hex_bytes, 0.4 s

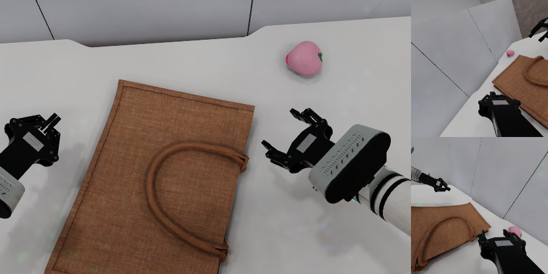R 122 659 320, -50 53 69, 67 -27 69, 62. L -243 667 343, 34 37 86, 67 54 -50, 3. Camera 785, 0 90 43, 100 0 0

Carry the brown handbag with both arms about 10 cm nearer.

77D5C678F9566E47830007CE88E7A86BD79E9BCF78
